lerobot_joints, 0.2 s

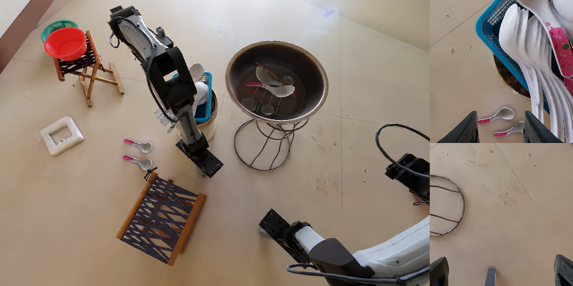R joints -13 76 97 -84 -5 -12, 270 -277 669, 45 -1 -89, 0 -100 1, 80. L joints 78 99 92 -74 15 78, 114 562 544, 28 10 -96, -1 -99 -10, 35. Camera -133 11 1169, 25 24 -94, 69 -72 0
{"right_j1.pos": -13.2, "right_j2.pos": 76.4, "right_j3.pos": 96.8, "right_j4.pos": -84.1, "right_j5.pos": -5.2, "right_j6.pos": -12.1, "right_grip.pos": 81, "left_j1.pos": 78.1, "left_j2.pos": 99.0, "left_j3.pos": 92.0, "left_j4.pos": -74.2, "left_j5.pos": 14.6, "left_j6.pos": 78.2, "left_grip.pos": 36}

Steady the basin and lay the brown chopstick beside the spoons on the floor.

{"right_j1.pos": -3.6, "right_j2.pos": 77.0, "right_j3.pos": 95.7, "right_j4.pos": -82.7, "right_j5.pos": -2.2, "right_j6.pos": -2.0, "right_grip.pos": 56, "left_j1.pos": 66.1, "left_j2.pos": 95.0, "left_j3.pos": 94.2, "left_j4.pos": -77.7, "left_j5.pos": 18.3, "left_j6.pos": 80.6, "left_grip.pos": 35}
